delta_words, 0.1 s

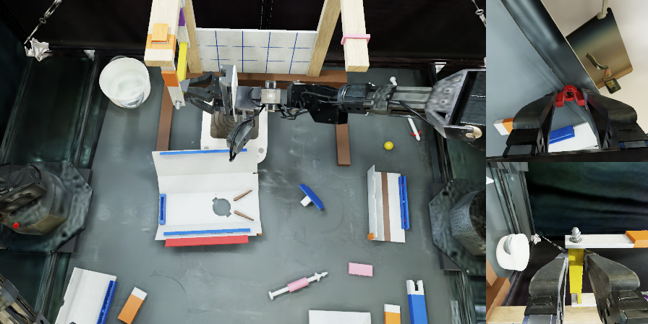R -119 625 385, -100 2 5, -2 -100 -3, 17. L -224 823 -108, -1 100 1, -55 0 -83, 33. Camera 836, 0 93 36, 100 0 0

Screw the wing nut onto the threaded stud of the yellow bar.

R right 1 away 2 tipaway 0 close 13 L up 23 away 4 tipaway 0 close 11
